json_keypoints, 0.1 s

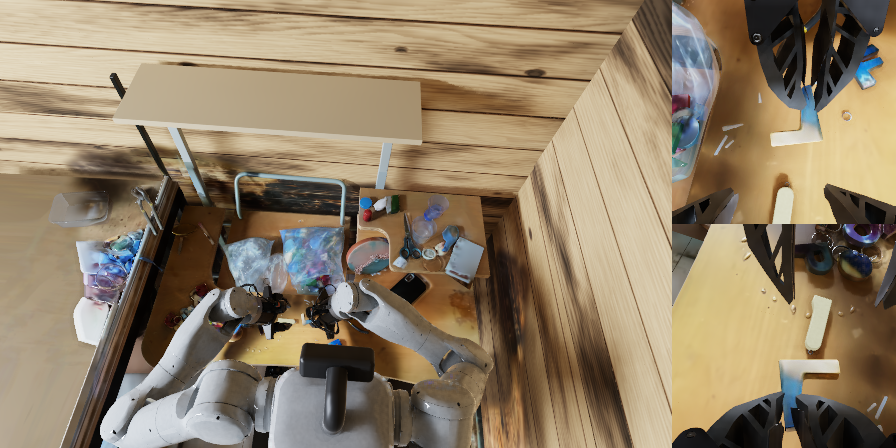R 291 84 76, -2 52 -85, 96 26 14, 8. L 295 159 94, 22 -51 -83, -97 -19 -14, 48. Camera -99 -3 1283, 52 3 -85, 8 -100 1
{"right": {"points": [293.4, 20.9, 178.4, 277.6, 80.0, 74.2, 304.8, 87.4, 78.2]}, "left": {"points": [268.0, 221.2, 192.9, 261.6, 152.8, 88.8, 327.5, 165.9, 98.3]}}

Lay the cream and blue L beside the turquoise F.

{"right": {"points": [302.2, -26.1, 164.9, 270.7, 29.6, 62.9, 288.5, 39.1, 64.6]}, "left": {"points": [281.0, 258.4, 204.2, 265.5, 216.4, 87.8, 332.6, 214.9, 99.3]}}
